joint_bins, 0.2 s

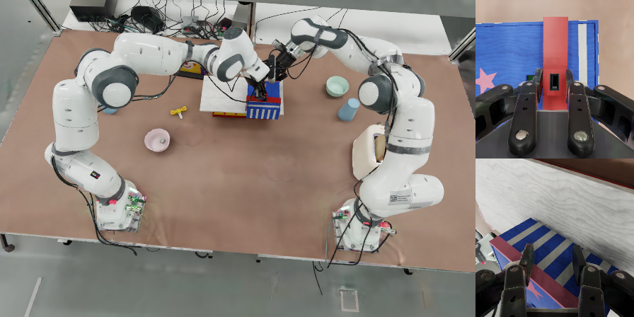R joints 8 45 21 -78 31 112 1, 572 -86 164, -38 58 -72, 5 -77 -64, 40. L joints -28 31 -28 -96 -3 142 43, 444 -79 219, -1 -40 -92, -100 -2 2, 24. Camera -292 -4 1190, 40 2 -92, 8 -100 2

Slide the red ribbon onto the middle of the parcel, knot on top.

128 128 128 128 128 128 128 119 127 130 130 133 130 125 126 0
